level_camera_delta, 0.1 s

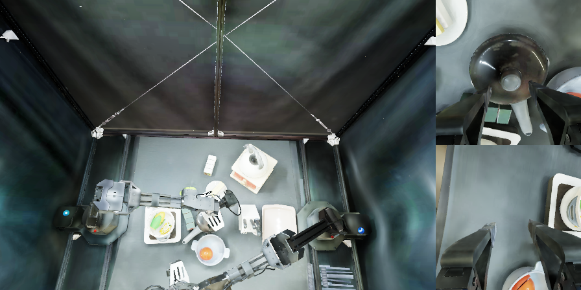R -146 1101 -15, -53 82 21, -19 -35 92, 38. L -10 1155 209, 1 100 -1, 50 -1 -87, 44. Camera 1225, 2 90 43, 100 -2 0

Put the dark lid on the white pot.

R500500500500500500499 L499518499500501503501
